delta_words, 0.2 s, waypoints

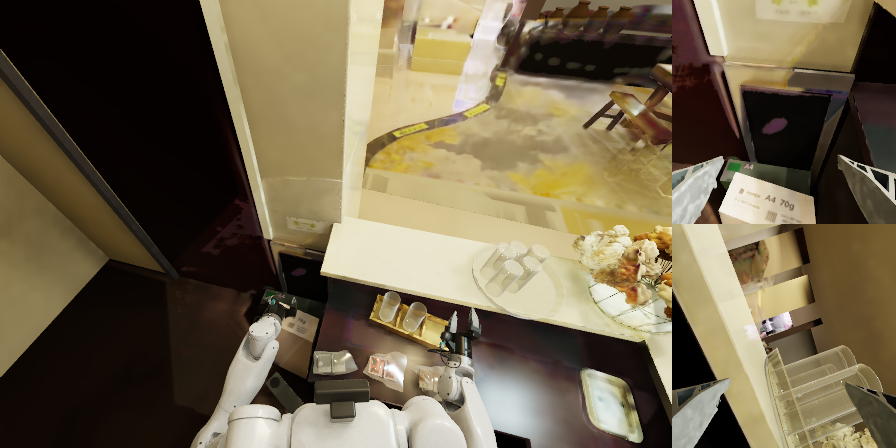R 461 953 409, 31 -14 94, 29 -93 -23, 82. L -191 1062 504, 8 55 83, 100 -1 -9, 83. Camera 1228, 1 76 65, 100 -2 0

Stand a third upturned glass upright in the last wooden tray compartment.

R right 38 up 31 away 12 tipaway 13 cw 3 tipleft 21 open 1
